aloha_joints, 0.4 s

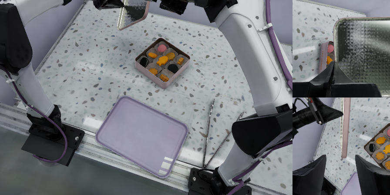R joints 39 105 121 -44 -6 35, 364 46 373, 61 65 -46, 36 -74 -57, 52. L joints 4 103 83 -13 42 -27, 478 209 236, 67 -63 -39, -22 -67 71, 2. Camera -94 -78 718, 43 14 -89, 31 -95 0
[0.075, 1.797, 1.456, -0.220, 0.741, -0.471, 0.02, 0.683, 1.826, 2.119, -0.776, -0.112, 0.608, 0.60]

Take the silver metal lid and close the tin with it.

[0.077, 1.788, 1.453, -0.209, 0.744, -0.473, 0.00, 0.685, 1.840, 2.131, -0.790, -0.110, 0.603, 0.59]
